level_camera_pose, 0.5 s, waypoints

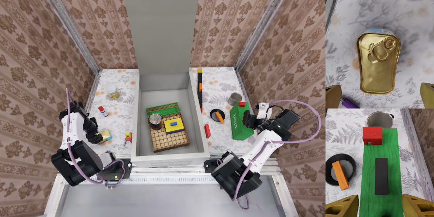R 445 669 321, 8 71 70, 99 1 -12, 44. L -398 747 273, -2 100 0, -51 -1 86, 80. Camera 845, -3 87 50, 100 3 0
R611667330508571570599501488044 L400687318498600500449499586080

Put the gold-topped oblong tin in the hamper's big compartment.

L401700318499600500450499587080
